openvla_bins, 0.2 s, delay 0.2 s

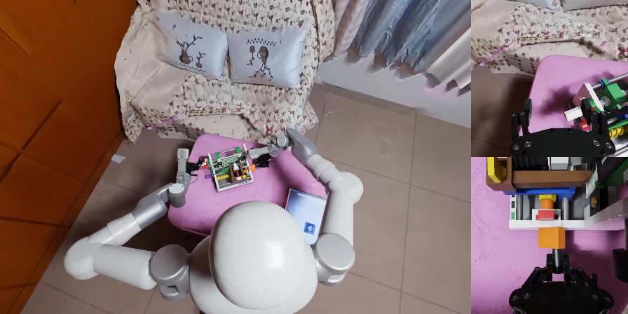R 125 40 1278, -47 46 76, -27 -89 37, 13. L -211 14 1122, 6 -54 84, 100 6 -3, 69. Camera 1262, -2 -37 -93

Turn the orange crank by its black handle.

130 133 125 128 128 128 0 128 128 128 128 128 128 254
